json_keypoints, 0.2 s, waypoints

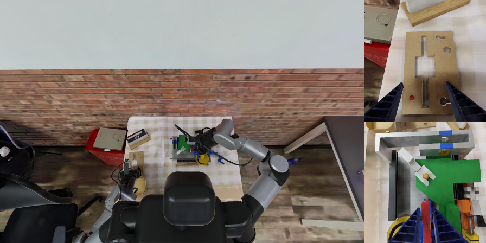R 375 -70 243, 0 53 -85, 100 0 0, 21. L 305 325 42, 70 7 -71, 9 -100 -1, 67. Camera 25 -4 1296, 45 0 -89, -1 -100 0
{"right": {"points": [374.8, -133.6, 344.7, 354.1, -70.0, 242.9, 395.5, -70.1, 242.9]}, "left": {"points": [221.2, 316.0, 126.9, 309.2, 281.7, 41.1, 301.2, 368.1, 42.2]}}

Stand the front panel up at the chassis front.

{"right": {"points": [374.8, -133.5, 344.8, 354.3, -69.9, 243.1, 395.4, -70.0, 243.0]}, "left": {"points": [225.0, 298.0, 128.5, 313.3, 262.6, 43.4, 305.9, 349.1, 44.0]}}
